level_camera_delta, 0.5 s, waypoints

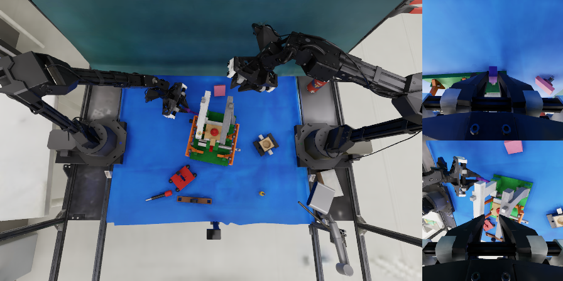R 92 517 281, -43 90 2, 90 43 -7, 25. L -99 758 302, 48 86 -16, 33 -1 95, 13. Camera 801, 2 98 21, 100 -2 0

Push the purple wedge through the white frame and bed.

R500500500500499501501 L503500499500500500487
